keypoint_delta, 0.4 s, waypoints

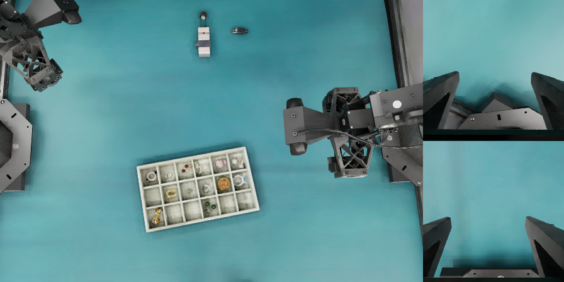R 229 697 139, -2 100 -1, -3 1 100, 63. L -328 685 283, -1 100 -1, 61 0 -80, 63. Camera 794, 0 98 20, 100 0 0

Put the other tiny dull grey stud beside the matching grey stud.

R500510501510500498510499507 L500500500
